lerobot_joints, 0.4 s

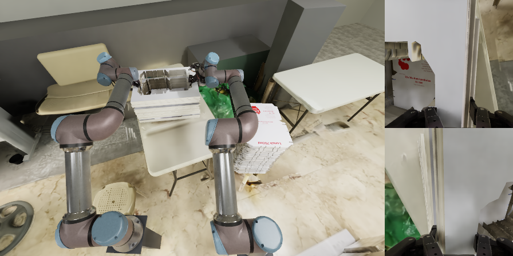R joints 94 -29 28 -111 -69 6, 929 -2 199, 34 38 -86, -12 93 35, 54. L joints 95 -38 39 -102 -110 -6, 870 418 197, 21 -33 -92, -13 92 -36, 50. Camera -74 -39 958, 62 4 -79, 3 -100 -2
{"right_j1.pos": 94.3, "right_j2.pos": -29.5, "right_j3.pos": 28.1, "right_j4.pos": -111.2, "right_j5.pos": -69.4, "right_j6.pos": 6.0, "right_grip.pos": 61, "left_j1.pos": 94.7, "left_j2.pos": -37.5, "left_j3.pos": 38.6, "left_j4.pos": -101.8, "left_j5.pos": -109.8, "left_j6.pos": -6.3, "left_grip.pos": 58}

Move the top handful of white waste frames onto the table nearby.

{"right_j1.pos": 93.6, "right_j2.pos": -37.0, "right_j3.pos": 42.3, "right_j4.pos": -117.3, "right_j5.pos": -68.9, "right_j6.pos": 4.7, "right_grip.pos": 16, "left_j1.pos": 93.8, "left_j2.pos": -44.7, "left_j3.pos": 52.1, "left_j4.pos": -109.1, "left_j5.pos": -109.6, "left_j6.pos": -7.7, "left_grip.pos": 12}
